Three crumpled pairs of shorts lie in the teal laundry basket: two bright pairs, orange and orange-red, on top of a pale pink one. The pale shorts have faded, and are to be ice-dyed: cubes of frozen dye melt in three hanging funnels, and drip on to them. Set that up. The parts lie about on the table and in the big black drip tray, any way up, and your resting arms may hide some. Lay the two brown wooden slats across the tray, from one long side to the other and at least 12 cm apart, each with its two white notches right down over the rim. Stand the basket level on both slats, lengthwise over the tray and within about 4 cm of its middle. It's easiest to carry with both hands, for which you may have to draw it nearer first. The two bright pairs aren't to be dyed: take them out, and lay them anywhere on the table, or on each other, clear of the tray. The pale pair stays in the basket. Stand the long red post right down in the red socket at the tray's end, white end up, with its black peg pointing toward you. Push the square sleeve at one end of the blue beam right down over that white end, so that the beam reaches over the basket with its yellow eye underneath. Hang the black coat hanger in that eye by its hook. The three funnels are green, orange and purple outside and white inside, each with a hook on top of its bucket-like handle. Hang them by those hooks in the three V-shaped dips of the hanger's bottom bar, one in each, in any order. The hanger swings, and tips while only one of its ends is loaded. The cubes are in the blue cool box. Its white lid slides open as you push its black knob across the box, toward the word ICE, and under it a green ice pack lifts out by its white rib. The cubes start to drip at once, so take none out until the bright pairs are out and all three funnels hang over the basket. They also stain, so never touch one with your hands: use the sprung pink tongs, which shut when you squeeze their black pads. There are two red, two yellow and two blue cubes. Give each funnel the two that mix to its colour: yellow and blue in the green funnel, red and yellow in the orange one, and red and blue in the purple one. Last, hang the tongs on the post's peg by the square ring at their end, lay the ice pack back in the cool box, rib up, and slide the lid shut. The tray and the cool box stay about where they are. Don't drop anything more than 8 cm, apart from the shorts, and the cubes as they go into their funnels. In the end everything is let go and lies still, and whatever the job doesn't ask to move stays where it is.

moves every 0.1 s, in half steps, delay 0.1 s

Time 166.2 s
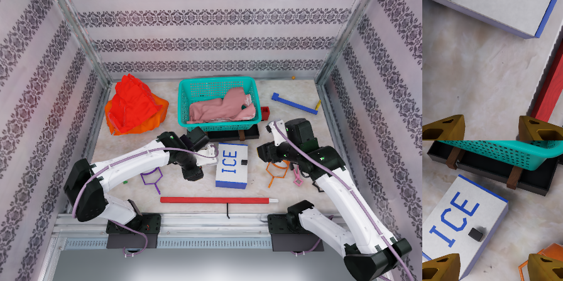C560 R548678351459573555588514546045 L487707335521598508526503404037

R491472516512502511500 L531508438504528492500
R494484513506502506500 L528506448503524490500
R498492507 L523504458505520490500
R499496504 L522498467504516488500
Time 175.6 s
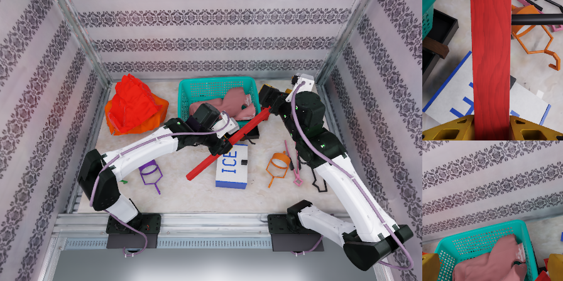C560 R553636378483521596593537508074 L517687356565574519546482413020

R502504499 L553416600524498455490
L554408598526502453490
R500504500 L550404580526504455490
R497504499 L556392574529510451490
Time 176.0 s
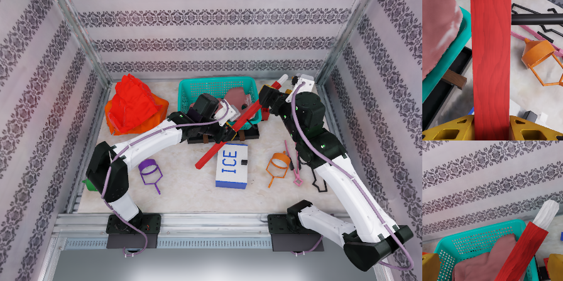C560 R553636377483521596593537508074 L522685370572564526548481414020

R497504499 L560386566530514447490
L552396551526514455490
L551402548526516453490
L551406541524518453490
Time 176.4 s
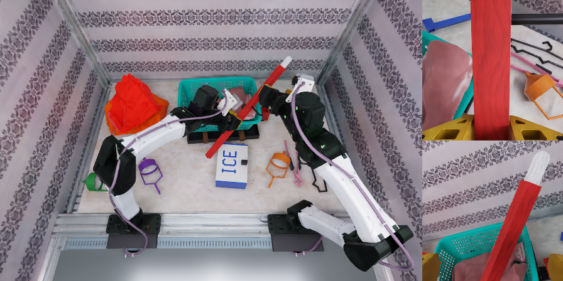C560 R553636377483521596593537508074 L528679378582551527542479412020

L550408539524518453490
L546414539523518456490
L539416533523518458490
L533418528522518460490
